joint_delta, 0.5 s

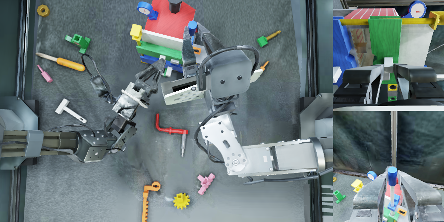R joints 8 6 12 -83 80 107, 164 -44 328, 96 25 -16, 25 -97 -1, 14. L joints -5 26 34 114 77 119, 158 16 152, 85 -52 1, -2 -1 100, 13. Camera 2 -2 719, 8 1 -100, -1 -100 -1

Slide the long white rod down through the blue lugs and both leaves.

R500510512493500517486 L500500500500500500487
